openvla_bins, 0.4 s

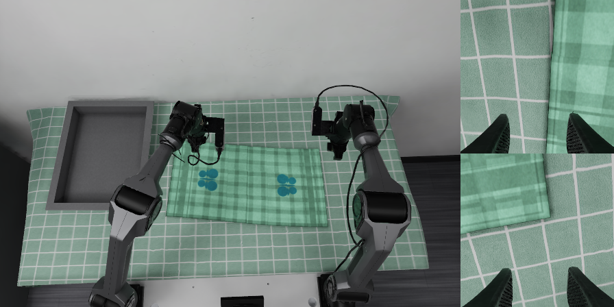R 315 -33 1032, 0 27 96, 13 -95 27, 35. L -95 -64 1059, 7 15 99, -4 99 -15, 35. Camera 1046, 0 -38 -93

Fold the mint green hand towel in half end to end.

116 124 134 127 127 121 88 107 125 128 126 123 130 90
